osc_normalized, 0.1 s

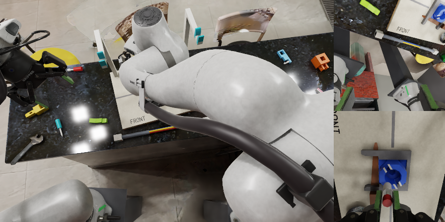R 472 67 127, 2 -1 -100, 95 31 2, 14. L 319 316 322, -14 -42 -90, 66 -71 23, 85. Camera 75 5 917, 32 2 -95, 4 -100 -1

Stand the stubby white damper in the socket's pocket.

[0.000, 0.000, 0.000, 0.000, 0.000, 0.000, 1.00, 0.000, 0.000, 0.000, 0.000, 0.000, 0.000, -0.99]
